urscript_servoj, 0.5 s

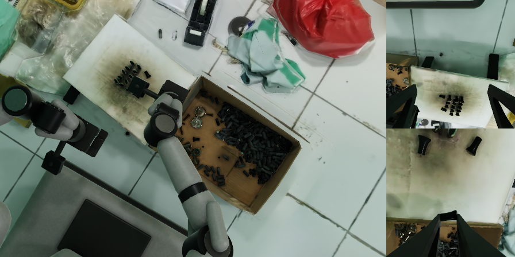R joints -44 9 -65 -78 -13 48 -49, 490 45 160, 15 18 -97, 99 2 15, 20. L joints -4 72 -7 -141 -23 -51 -91, 302 171 275, -2 -5 -100, 0 100 -5, 89. Camera 370 -105 1462, 6 4 -100, 49 -87 0
servoj([-0.7599, 0.1630, -1.1430, -1.3537, -0.2309, 0.8369, -0.8542]) # right
rq_move(199) # right
servoj([-0.0614, 1.2594, -0.1253, -2.4591, -0.4002, -0.8966, -1.5956]) # left
rq_move(3) # left

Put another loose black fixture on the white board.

servoj([-0.6757, -0.0498, -1.0375, -1.1969, -0.2318, 0.9540, -0.7740]) # right
rq_move(255) # right
